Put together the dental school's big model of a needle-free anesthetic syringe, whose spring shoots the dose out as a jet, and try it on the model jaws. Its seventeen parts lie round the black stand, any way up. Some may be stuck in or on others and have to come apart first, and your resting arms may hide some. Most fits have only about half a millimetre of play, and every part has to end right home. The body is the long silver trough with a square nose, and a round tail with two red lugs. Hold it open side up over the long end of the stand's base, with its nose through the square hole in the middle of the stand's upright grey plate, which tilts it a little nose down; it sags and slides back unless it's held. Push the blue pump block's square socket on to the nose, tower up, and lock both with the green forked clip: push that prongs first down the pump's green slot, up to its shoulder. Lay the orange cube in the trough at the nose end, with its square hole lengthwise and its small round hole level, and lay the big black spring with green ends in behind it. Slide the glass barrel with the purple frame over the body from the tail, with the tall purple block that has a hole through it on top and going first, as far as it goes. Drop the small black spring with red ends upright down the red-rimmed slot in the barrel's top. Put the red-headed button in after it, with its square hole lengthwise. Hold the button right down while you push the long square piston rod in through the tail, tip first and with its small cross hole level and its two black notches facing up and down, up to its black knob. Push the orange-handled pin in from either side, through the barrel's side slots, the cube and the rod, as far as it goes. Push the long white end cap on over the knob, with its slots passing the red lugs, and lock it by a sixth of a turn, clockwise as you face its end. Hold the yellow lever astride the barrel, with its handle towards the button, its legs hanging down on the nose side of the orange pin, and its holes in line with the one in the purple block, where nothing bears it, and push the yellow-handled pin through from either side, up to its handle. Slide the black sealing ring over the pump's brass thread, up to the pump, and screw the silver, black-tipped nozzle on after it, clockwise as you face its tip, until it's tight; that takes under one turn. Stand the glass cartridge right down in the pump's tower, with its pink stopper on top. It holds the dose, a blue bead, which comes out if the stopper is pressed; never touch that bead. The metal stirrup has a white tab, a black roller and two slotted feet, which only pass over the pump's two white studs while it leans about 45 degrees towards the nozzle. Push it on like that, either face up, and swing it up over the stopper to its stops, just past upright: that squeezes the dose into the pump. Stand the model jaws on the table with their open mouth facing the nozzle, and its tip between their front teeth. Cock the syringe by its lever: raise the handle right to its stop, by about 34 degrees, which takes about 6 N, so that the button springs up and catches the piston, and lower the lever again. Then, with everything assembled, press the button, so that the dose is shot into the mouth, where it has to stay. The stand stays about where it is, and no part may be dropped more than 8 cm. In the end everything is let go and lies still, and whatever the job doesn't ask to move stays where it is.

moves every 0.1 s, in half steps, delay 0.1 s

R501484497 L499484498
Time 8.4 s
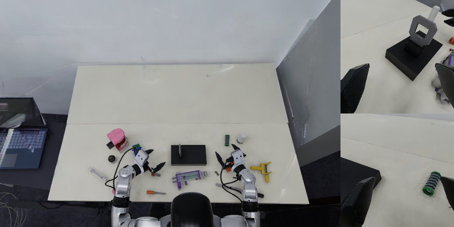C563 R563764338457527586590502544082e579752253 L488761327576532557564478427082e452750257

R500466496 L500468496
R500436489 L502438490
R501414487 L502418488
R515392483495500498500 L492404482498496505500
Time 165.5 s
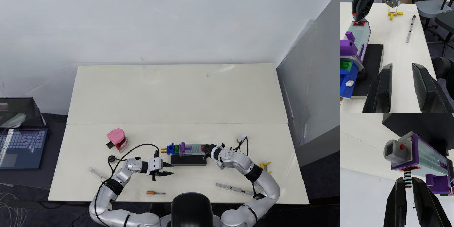C563 R536751335456573552429508430008e588718284 L504748308593538500501497400023e440721268

R499506498
R499508498
R499508498
R501508497
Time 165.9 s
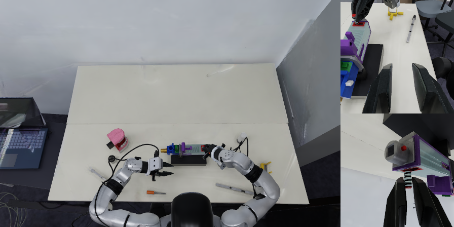C563 R536751335456573553429508430008e589719283 L504748308593538500501497400023e440721268

R501510497
R501512497
R501510497e504490498
R502510495e504488498
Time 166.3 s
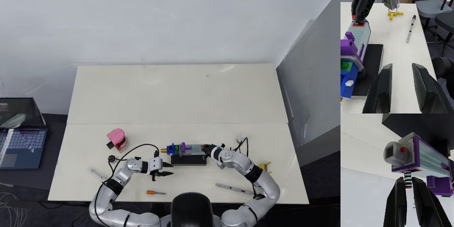C563 R536752335455572553429508430008e589719283 L504748308593538500501497400023e440721268

R500500500500500500492
R500500500
R501500497
hold
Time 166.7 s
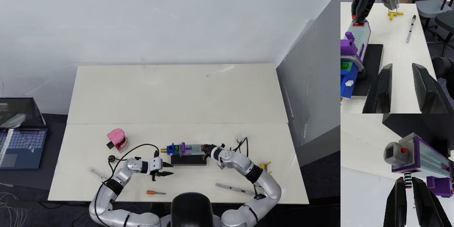C563 R536751336455572553429508430008e589718283 L504748308593538500501497400023e440721268

hold
R500502496
R500502496
hold
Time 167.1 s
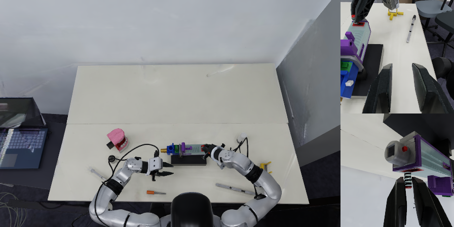C563 R536751336456572553429508430008e589717283 L504748308593538500501497400023e440721268

hold
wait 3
R501498497497498499492
R500494494495498498492
R501494493494498496492
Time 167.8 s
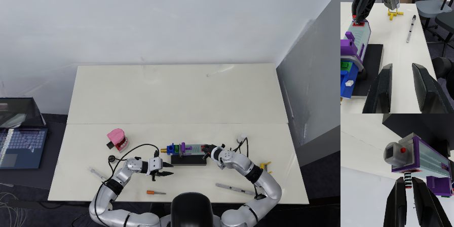C563 R536751335456573552430508429008e589717283 L504748308593538500501497400023e440721268

R500496496
hold
R501500502
R501502502
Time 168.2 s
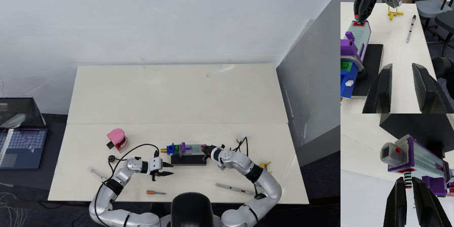C563 R536751334456575550431507428008e589716283 L504748308593538500501497400023e440721268

R501502502
R501504502
R501506502
R502506504
R502508504
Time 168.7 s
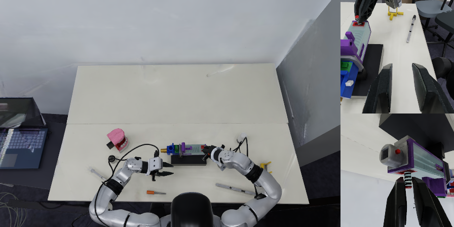C563 R536752334456575550431507428008e589717283 L504748308593538500501497400023e440721268

R501508502
R499504503
hold
hold
